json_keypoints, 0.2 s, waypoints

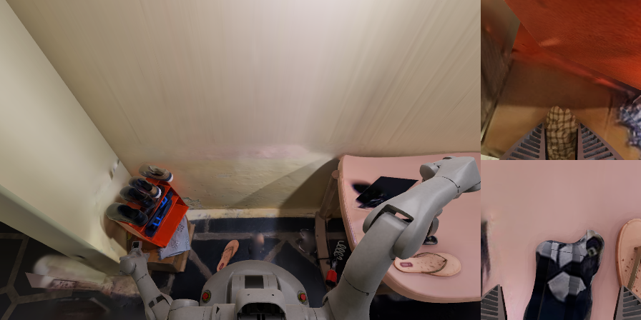R 354 -652 817, 0 -32 -95, -98 -17 5, 119. L 399 683 231, 42 18 -89, 15 -98 -13, 32. Camera -60 32 1655, 66 3 -75, 2 -100 -3
{"right": {"points": [353.5, -613.9, 930.3, 422.2, -640.5, 812.8, 285.5, -663.8, 820.3]}, "left": {"points": [348.5, 661.0, 337.3, 403.0, 657.2, 227.3, 395.0, 708.3, 233.9]}}

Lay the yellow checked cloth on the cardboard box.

{"right": {"points": [354.1, -614.0, 929.4, 422.4, -640.6, 811.4, 284.8, -664.0, 820.0]}, "left": {"points": [349.3, 660.3, 336.5, 405.3, 657.3, 227.7, 397.9, 705.0, 233.5]}}
